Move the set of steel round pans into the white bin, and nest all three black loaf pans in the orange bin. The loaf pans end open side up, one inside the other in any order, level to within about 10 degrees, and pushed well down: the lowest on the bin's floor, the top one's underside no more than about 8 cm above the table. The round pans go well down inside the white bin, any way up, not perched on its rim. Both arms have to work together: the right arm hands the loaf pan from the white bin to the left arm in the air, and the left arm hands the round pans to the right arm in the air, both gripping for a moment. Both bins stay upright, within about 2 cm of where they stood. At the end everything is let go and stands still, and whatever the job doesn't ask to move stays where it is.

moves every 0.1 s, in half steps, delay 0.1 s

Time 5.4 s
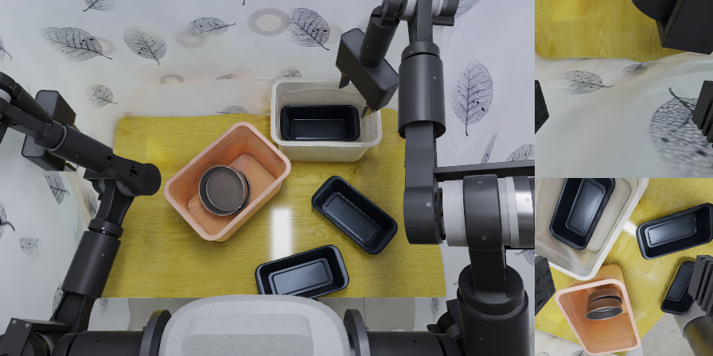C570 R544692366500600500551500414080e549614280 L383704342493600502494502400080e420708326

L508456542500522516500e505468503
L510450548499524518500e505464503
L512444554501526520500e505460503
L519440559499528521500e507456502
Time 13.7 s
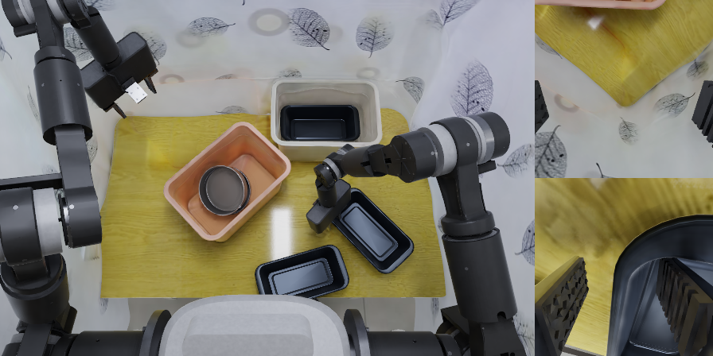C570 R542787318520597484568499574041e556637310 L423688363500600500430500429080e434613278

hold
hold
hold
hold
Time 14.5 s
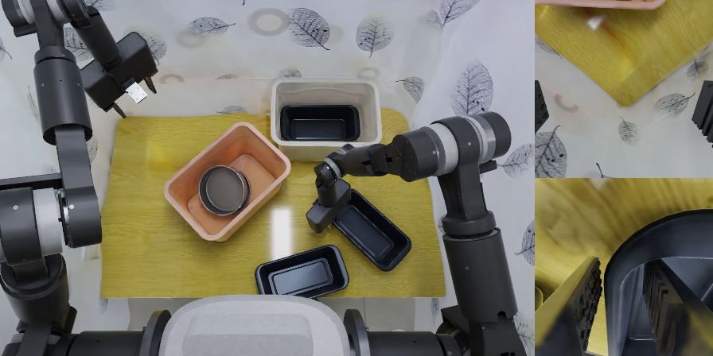C570 R542787318519597484568499573019e556637310 L423688363500600500430500429080e434613278

R500500500500498500482
R500500500500498500482
R500500500500500500482
R500488500
R500478500
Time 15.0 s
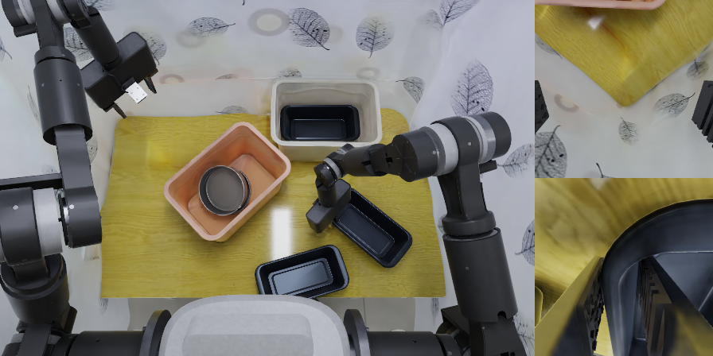C570 R542786318520597484567499574018e557635309 L423688363500600500430500429080e434613278

R498448501
R500422500500500500485
R494410499503512500489e536436461
R491408495504526499492e535438457
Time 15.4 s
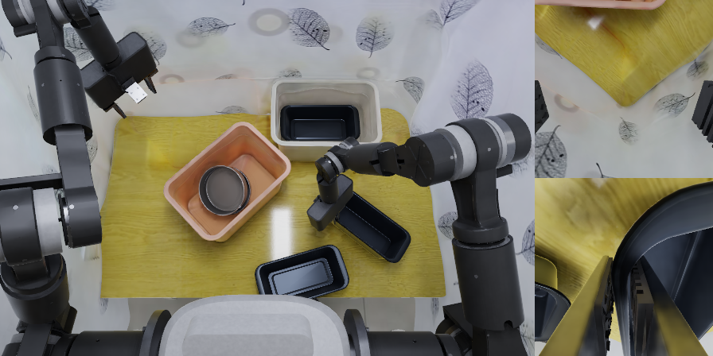C570 R542773317519597483569499572009e559627303 L423688363500600500430500429080e434613278

R484426487506546495492
R479444481508562494492
R477456475507568489492
R476462473506574488492
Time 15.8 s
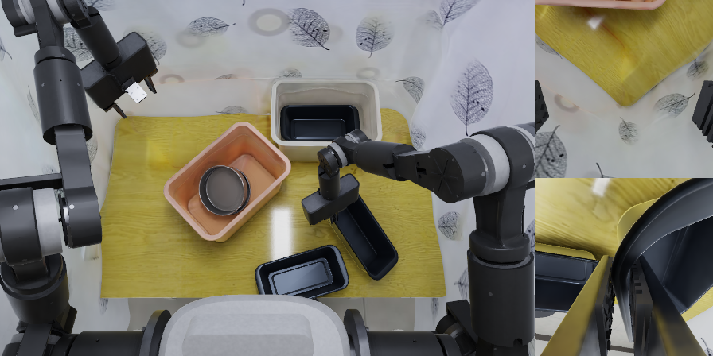C570 R538760313515597479593493536009e561618295 L423688363500600500430500429080e434613278

R475470472506576488492e489480470
R476472470503576488492e497484477
R474484467498576488492
R476496470498576488492
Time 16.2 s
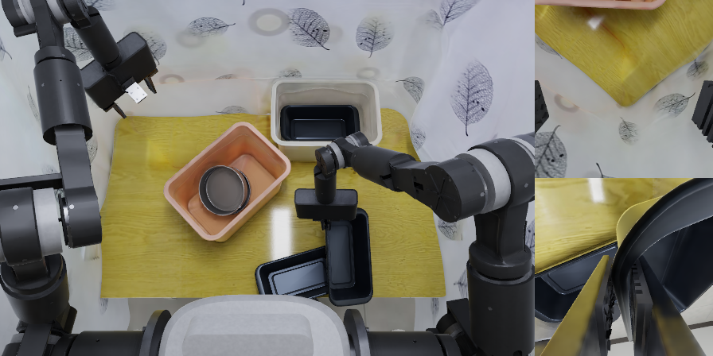C570 R532755306510596473596484478009e557615289 L423688363500600500430500429080e434613278

R478512469496576488492
R478522469494576489492e504510517
R477526467493576491492e517514528
R473526466489578493492
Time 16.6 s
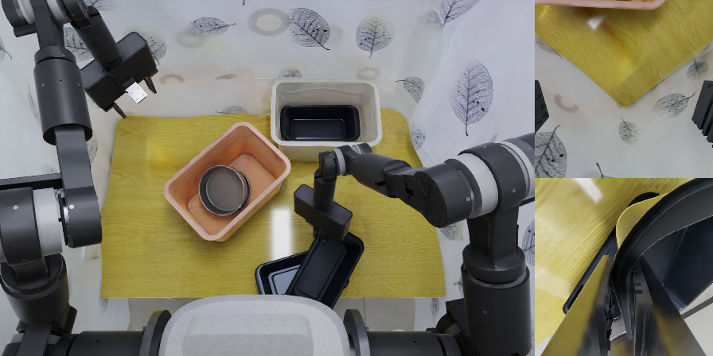C570 R527758300500594466568475431009e555616289 L423688363500600500430500429080e434613278

R478526469489570496492
R483524472489562496492
R488514476492546496488
R500500500500500500490
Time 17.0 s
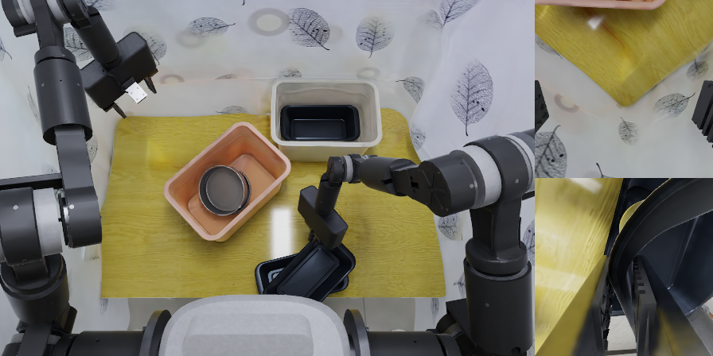C570 R523762300488594467538474411016e558617292 L423688363500600500430500429080e434613278

R500500500500500500485
R493502472490520497490
R503498490496508498489
R499494467488516497493
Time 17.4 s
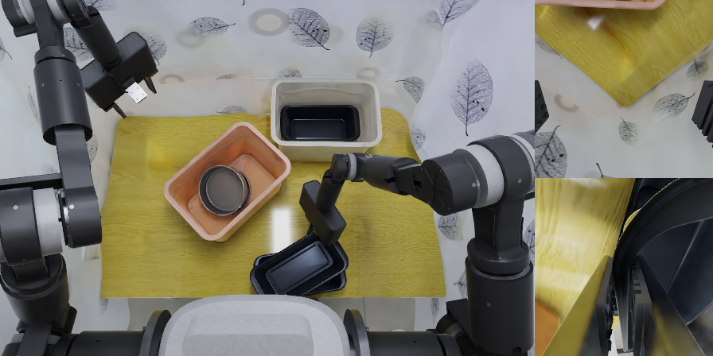C570 R524761301488594467539474412008e558617292 L423688363500600500430500429080e434613278

R504494489494504499493
R501498502500500500493
hold
hold
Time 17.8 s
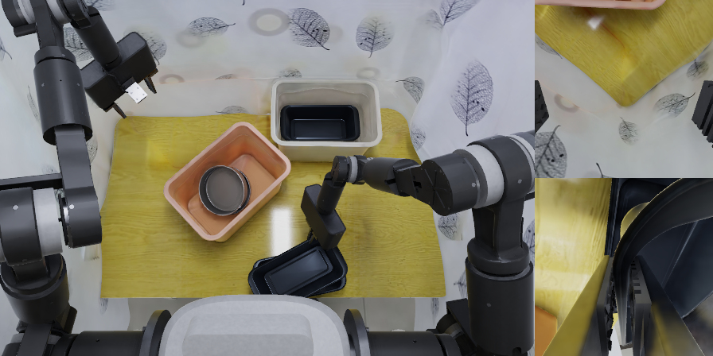C570 R524761300488593465537472412008e559617292 L423688363500600500430500429080e434613278

R506500498498506501493
R512498496497512502493
R523500490494522505493
R533504487491528507493e581504535
R536520484489530506493e593518549
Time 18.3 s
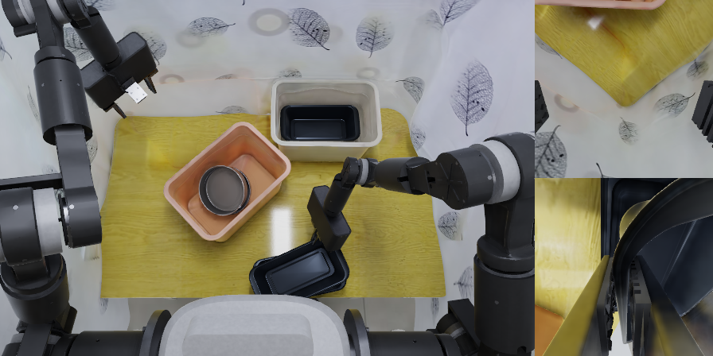C570 R528761298480591464527470408008e567617296 L423688363500600500430500429080e434613278

R533536484491532507493
R524554486492522506493
R516564488494514505493
R505562491496506501493
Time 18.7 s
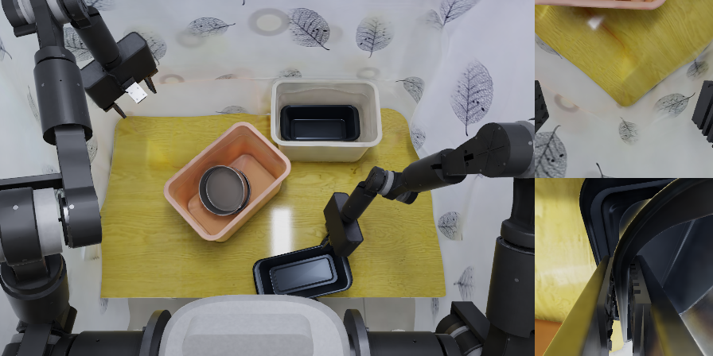C570 R534771296471589465513467406008e581624307 L423688363500600500430500429080e434613278

R501552492
R499534496
R499518496
R500506497
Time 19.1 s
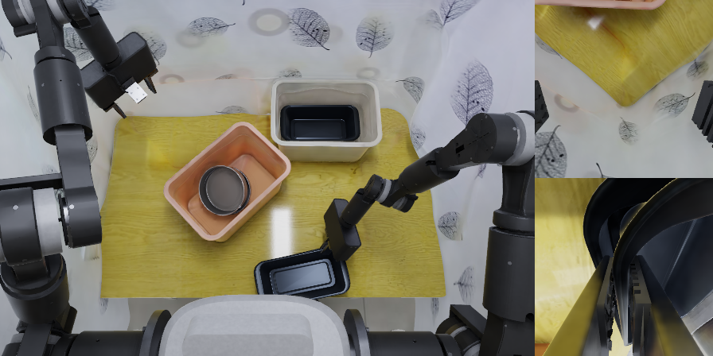C570 R534778295471588464512466407008e583632313 L423688363500600500430500429080e434613278

hold
hold
hold
R500500500500500500529
R500500500500500500529
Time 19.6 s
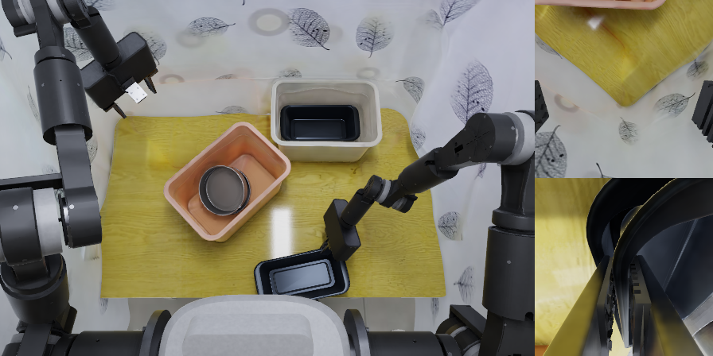C570 R534779295471588464512466407018e583632314 L423688363500600500430500429080e434613278

R500500500500500500518
hold
hold
hold
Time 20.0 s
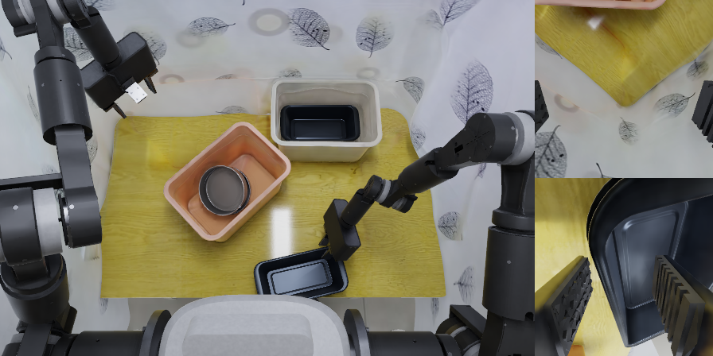C570 R534779295471588464512466407036e583631313 L423688363500600500430500429080e434613278

R500488500
R500478500
R501456514
R502438529503502498500
R508428565507502492500
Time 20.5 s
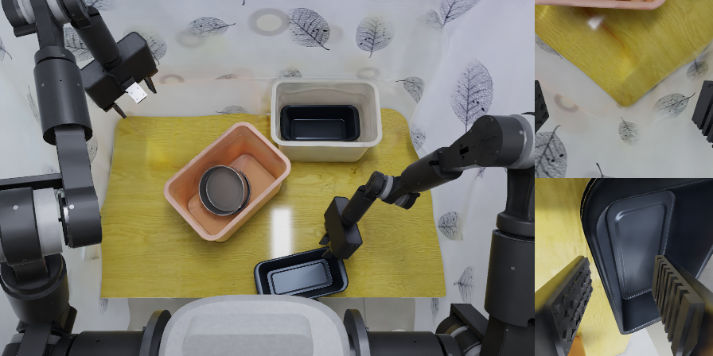C570 R534770297470588463511465407036e581626308 L423688363500600500430500429080e434613278

R513426590508500491500
R515432616510500490500
R517436627510500487500
R518440634510500487500
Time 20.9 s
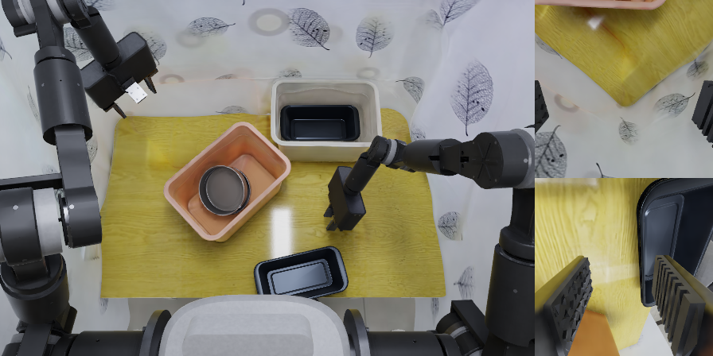C570 R537756318477592467508468406036e574618299 L423688363500600500430500429080e434613278

R516442636510502487500
R518456634509502485500
R518468634509500485500
R518486639509500485500
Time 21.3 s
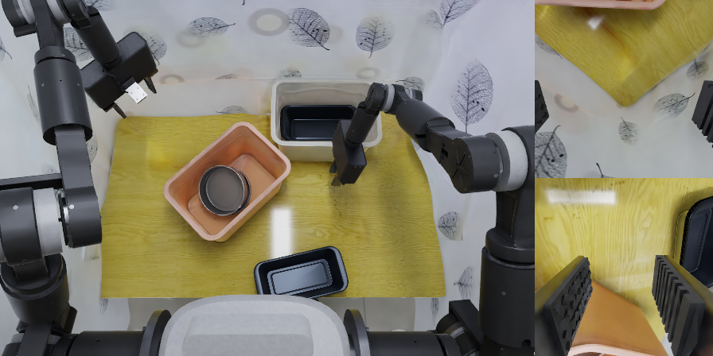C570 R540745346486595473504473404036e568623301 L423688363500600500430500429080e434613278

R518498642509502485500
R516508638506502485500
R516512636506500485500
R513538610506500488500
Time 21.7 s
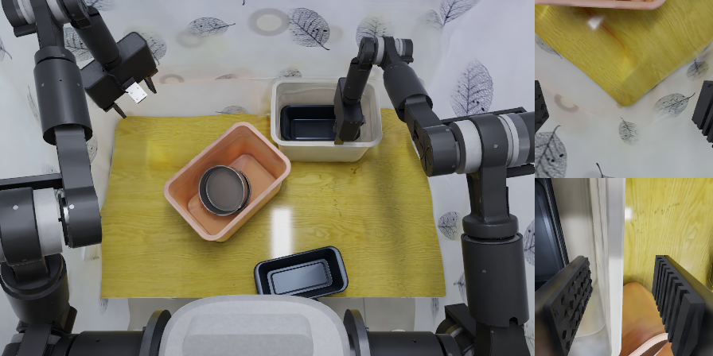C570 R544744375496598478500478402036e564638313 L423688363500600500430500429080e434613278

R509560585505500491500
R506580546
R503588520
R502568503
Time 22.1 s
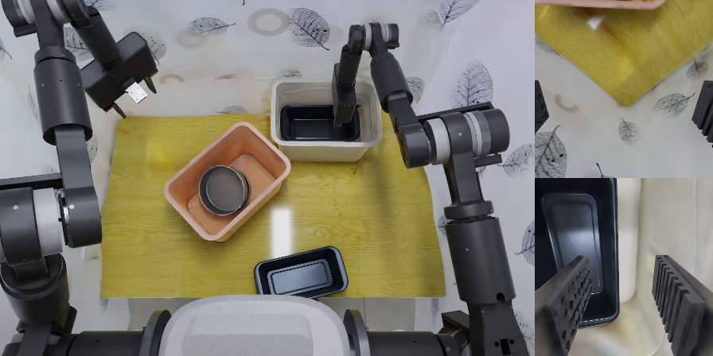C570 R545758387500598481500481402036e564654322 L423688363500600500430500429080e434613278

R500544497
R500520497
R500506500
hold
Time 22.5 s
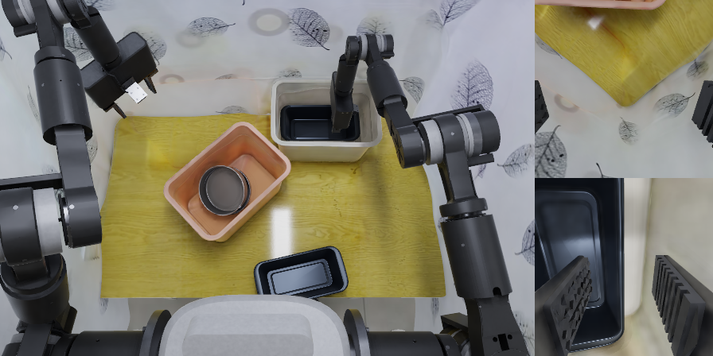C570 R545764387500598480499480402036e564659323 L423688363500600500430500429080e434613278

hold
hold
hold
R500516497500500500518
R501530494500500500518
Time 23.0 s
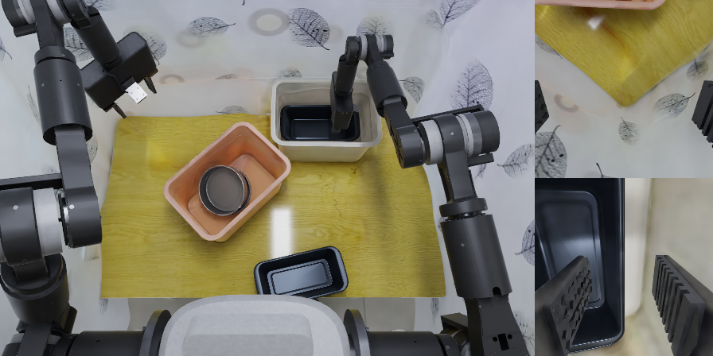C570 R545765387500598481499481402048e564661324 L423688363500600500430500429080e434613278

R499562493497500500506
R499586493
R499592493
R499584496
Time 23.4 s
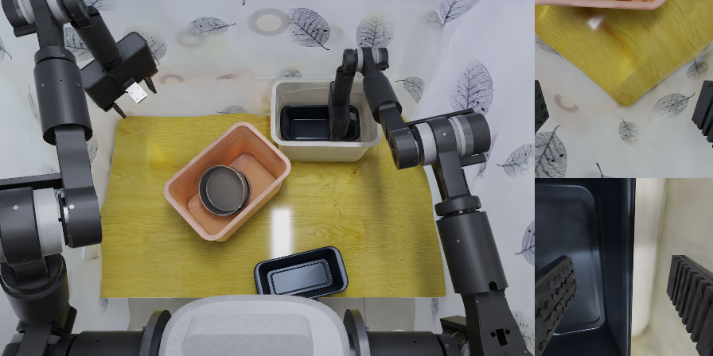C570 R545779386500598480499480402054e564667326 L423688363500600500430500429080e434613278

R500556497
R502530496
R499510498
hold
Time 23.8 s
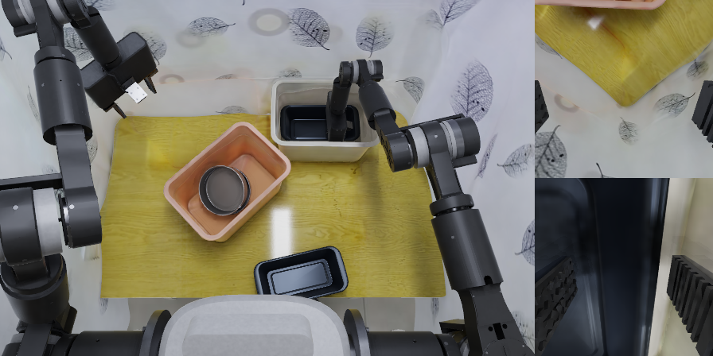C570 R545787385500598479499479402054e564673327 L423688363500600500430500429080e434613278

hold
hold
R501500502500500500460 L508500501500508500460
R502500499500500500460 L518502503503518500460
R500500500500500500461 L541504506509538498475e463472479
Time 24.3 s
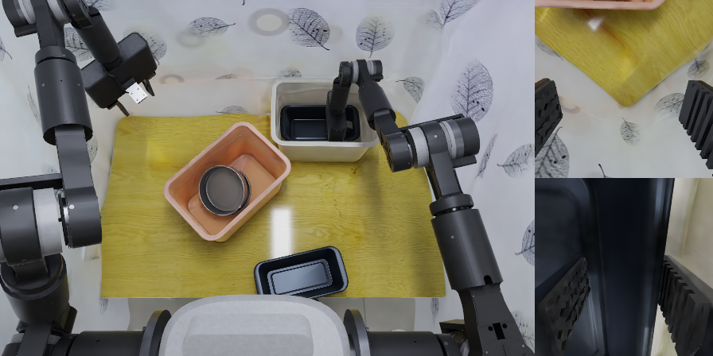C570 R545787385500598479499479402021e564674327 L424688364500600501425501433046e432612277

R500500503500500500479 L558502505513554494494e445460472
R500500500500500500480 L575500504514568489500
R500500500500500500480 L582502506514576489500
L585512507513578487500e423480513
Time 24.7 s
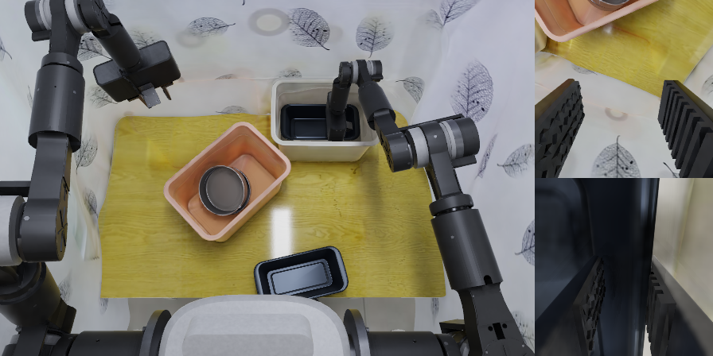C570 R545787385500598479498479402021e564674327 L438689366508599510403510477041e423607275

L585520507510576484500e412488531
R501490502 L586536505507578479500
R501480502 L585554507505578481500
R500454500 L583570505502576480500
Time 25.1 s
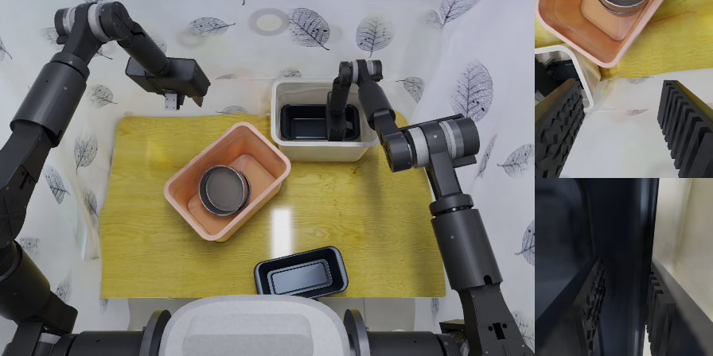C570 R545786385500598479499479402019e564672327 L456696367525597507409521536041e410609283

R500434500500500500482 L585578507499576480500
R500412503501500502485e511438488 L575574507496570483500
R501400504503500500489e512434486 L566568506495562484500
R498394501501500502494 L547550504496542488500
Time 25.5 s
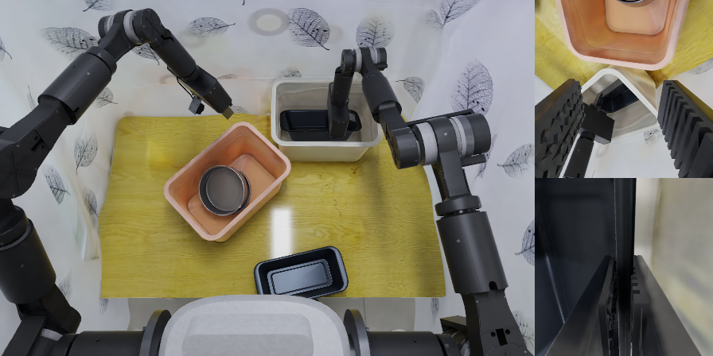C570 R545770385500598479499479402007e564662325 L471710369537592490443531576041e405620300

R500392503500500500494 L530534502495524494500
R501394504502500499494 L514514502499510498500
R499396506 L504506502
R498398501
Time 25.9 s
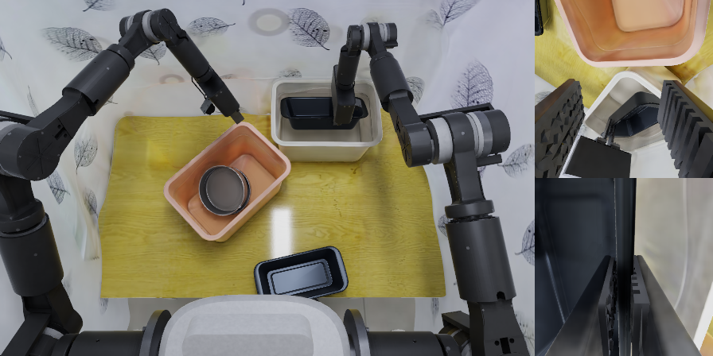C570 R545748385501598479500479402007e565651320 L475714369538591485452533581041e406628307

R494400499503498500494
R477420480513490500494
R459440461521482501494
R434460430528470503494
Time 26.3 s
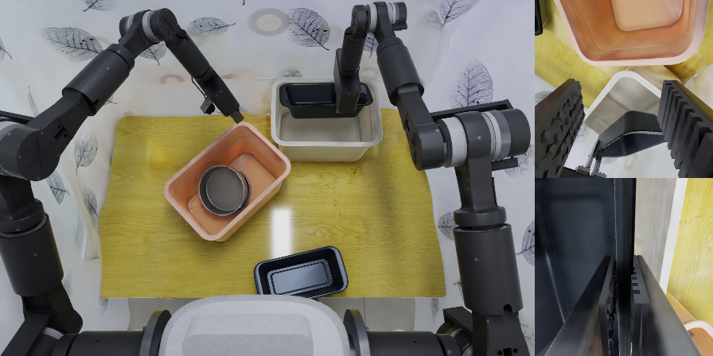C570 R541733382502599487506487401007e563636310 L475714369538591485452533581041e406628307

R419478414535462505494
R408488397537460509494e482382368
R405490397540460512494e504400379
R413492403534464514494
